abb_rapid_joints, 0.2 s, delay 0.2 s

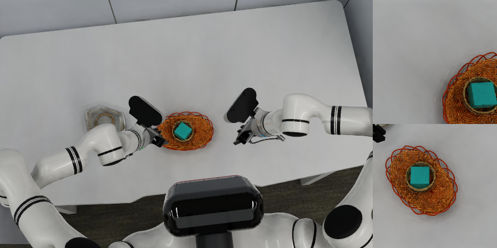R joints 51 69 -151 -108 61 55 31, 310 -146 163, 20 20 -96, 72 -69 1, 8. L joints -48 -83 150 99 -44 -48 -34, 344 97 126, 31 -30 -90, -69 -72 0, 5. Camera 17 49 1366, 27 -3 -96, -12 -99 0
T_ROB_R: MoveAbsJ [51.5,69.5,-151.5,-108.5,61.3,54.7,30.9], vmax, fine, tool0;
T_ROB_R: g_MoveTo 7.7;
T_ROB_L: MoveAbsJ [-48.3,-83.2,150.3,98.6,-44.1,-48.0,-34.3], vmax, fine, tool0;
T_ROB_L: g_MoveTo 5.2;

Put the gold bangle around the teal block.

Stop;
